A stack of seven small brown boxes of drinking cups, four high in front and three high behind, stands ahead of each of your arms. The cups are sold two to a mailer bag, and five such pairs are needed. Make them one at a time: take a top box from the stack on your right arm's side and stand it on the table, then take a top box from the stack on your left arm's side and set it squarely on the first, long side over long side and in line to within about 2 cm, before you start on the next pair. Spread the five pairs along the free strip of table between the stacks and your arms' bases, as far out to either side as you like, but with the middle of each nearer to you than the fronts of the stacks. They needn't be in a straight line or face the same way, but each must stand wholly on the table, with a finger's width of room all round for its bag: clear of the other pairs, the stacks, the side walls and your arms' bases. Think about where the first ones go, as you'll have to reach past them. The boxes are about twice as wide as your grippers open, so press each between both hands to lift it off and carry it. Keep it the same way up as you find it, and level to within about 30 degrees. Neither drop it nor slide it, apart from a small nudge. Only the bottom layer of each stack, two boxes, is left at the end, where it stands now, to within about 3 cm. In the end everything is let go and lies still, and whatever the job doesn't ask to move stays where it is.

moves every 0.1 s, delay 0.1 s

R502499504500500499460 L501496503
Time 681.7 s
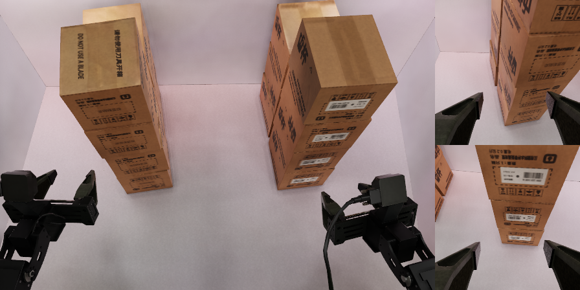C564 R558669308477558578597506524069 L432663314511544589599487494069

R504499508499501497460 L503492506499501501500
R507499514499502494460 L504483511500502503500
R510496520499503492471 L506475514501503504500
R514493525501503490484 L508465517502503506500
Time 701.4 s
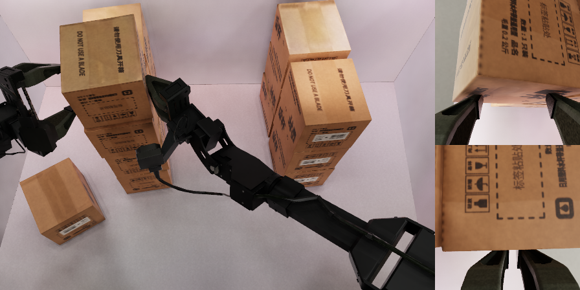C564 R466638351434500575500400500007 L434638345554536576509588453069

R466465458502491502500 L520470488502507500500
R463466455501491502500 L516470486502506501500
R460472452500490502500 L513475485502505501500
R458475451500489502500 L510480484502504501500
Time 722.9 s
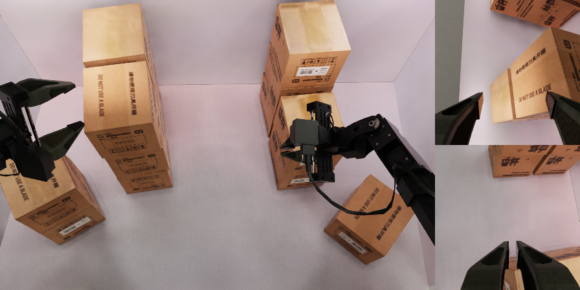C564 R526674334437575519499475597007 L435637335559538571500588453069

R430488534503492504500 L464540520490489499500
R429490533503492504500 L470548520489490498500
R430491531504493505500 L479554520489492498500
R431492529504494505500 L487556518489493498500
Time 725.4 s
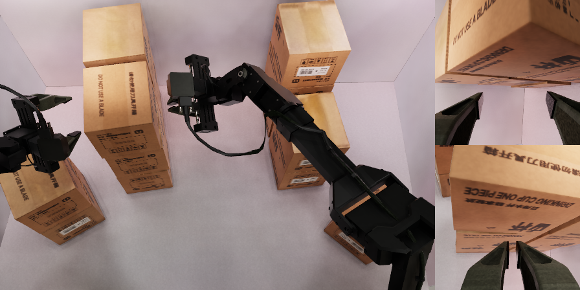C564 R471669354426565513487466593006 L426669348546553572510577437069

R476502497 L524494502501499500500
R471498488500497501500 L527494500501501500500
R465498477499494501500 L531494499501504499500
R468498474499494502500 L529495497501505499500
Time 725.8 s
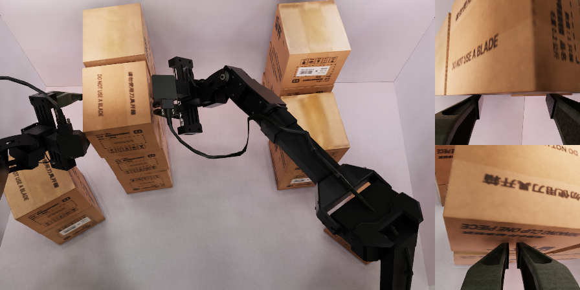C564 R465669354425565513486466593006 L432668349544553573511577437069

R464498466498492502500 L533494495501508499500
R465497465499492502500 L533495494501509498500
R465497465499492502500 L532494494501509498500
R467497467499492502500 L531494494501508498500
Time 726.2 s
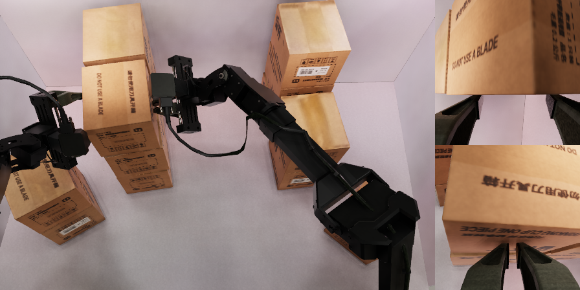C564 R465669354425565513486466593006 L432668349543552573512577438069

R469497469499492502500 L529494494501508498500
R469493468499492502500 L530491494501508498500
R469489467499492502500 L530487495501509499500
R472482463499492502500 L531481492502509498500
R474476460500492503500 L533475490502510498500
R478473456500493503500 L535472486502510497500
R481473453499493502500 L537472482502510497500
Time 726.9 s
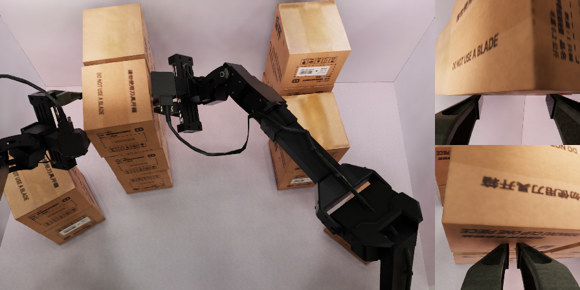C564 R466667353426566513486467593006 L433666348544553573512577437069

R478481457499493502500 L534479486502509498500
R475488462499492502500 L530486490502509498500
R472492464499492502500 L528491494501508498500
R472492466499492502500 L528491494501508498500
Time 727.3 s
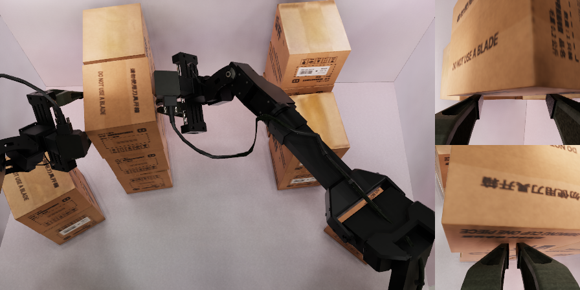C564 R468663350426566513487466593006 L435662345545552573511577438069

R471492466499492502500 L527491494501508498500
R471492465499492502500 L527491495502508498500
R471492466499492503500 L527491495502508498500
R470492466499492503500 L527491495502508498500
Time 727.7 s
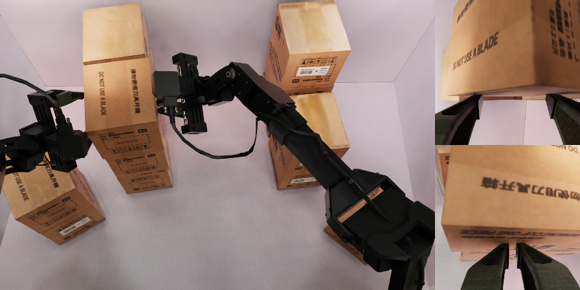C564 R468663350426566513486467593006 L435662345546552572511577438069

R475487461499493503500 L530488488501508497500
R480483455499493502500 L534485482500509497500
R488477448499493502500 L539480473500510496500
R494476444499494501500 L543478467500511495500
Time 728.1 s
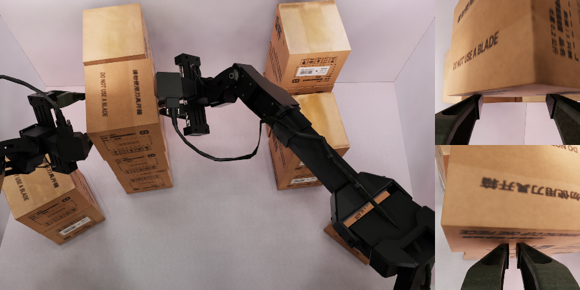C564 R471660347427566513487467593006 L438659342547551572511577437069

R504475438499495500500 L549475459501512494500
R511476434499495500500 L553474454501513494500
R521478433499497500500 L559474451501514494500
R528482434498499499500 L563476451500515494500
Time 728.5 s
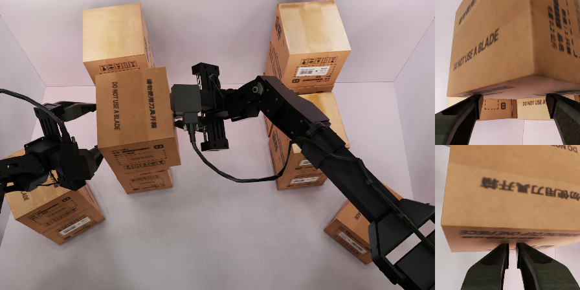C564 R480653335428568515488466593006 L447652331553548569511578438069

R536489443498501499500 L569480457500516495500
R540496451497503499500 L572483463501516496500
R546504461496505499500 L579491474500517497500
R551510469496508499500 L584497482500518498500
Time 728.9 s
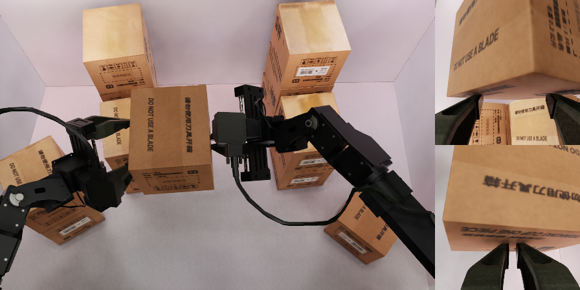C564 R501647320431569522496465594006 L468647320564546562506577437069

R553516476496509499500 L588501487500519499500
R554517480496510500500 L589502488501519499500
R554518479496510499500 L589501482501518498500
R553516477496510500500 L589500476501518498500
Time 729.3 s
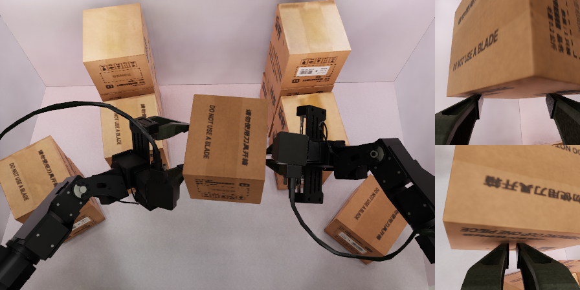C564 R525650315438572533510466593006 L493651321572547551495577437069

R553516474495510499500 L587497469501517498500
R552515471495509499500 L586496463501517497500
R550515470495509500500 L584496459501517497500
R549516471495509500500 L582496456501517497500
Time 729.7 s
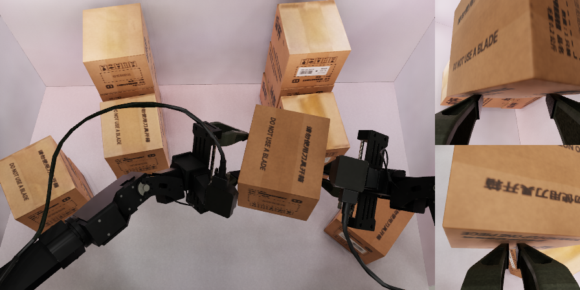C564 R548653307448575541522465591006 L517654317578547541486577438069

R546519474495510501500 L580498457502517498500
R544521477495511501500 L579500458502516499500
R543526481495513502500 L580505461503516500500
R543531484496514502500 L581509461503517500500
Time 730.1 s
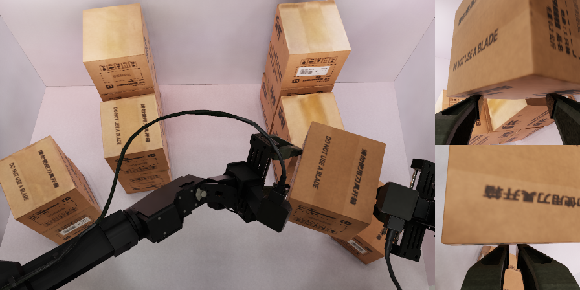C564 R566659299459579547533465588006 L536658313581548533479577440069

R542539490495514503500 L581514464504517500500
R541545495495514504500 L582516464504518500500
R537550501496514505500 L581520466504517500500
R534552503496514505500 L580520464504517500500
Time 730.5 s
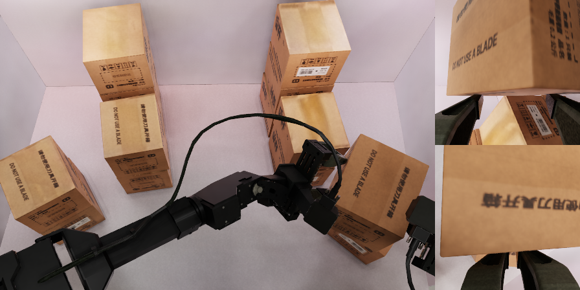C564 R585670296473582551548466580006 L557669314582552526468577445069

R526550505497511505500 L573518462504516499500
R520548506498509505500 L567514460504516498500
R511543506498507506500 L557510456503515497500
R504540505498505506500 L550505452502513497500
